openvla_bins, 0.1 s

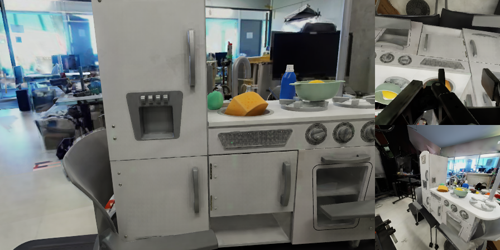R 211 -217 277, -4 79 62, -97 11 -20, 48. Camera 231, -4 -97 -24

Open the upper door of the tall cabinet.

121 129 137 132 128 129 140
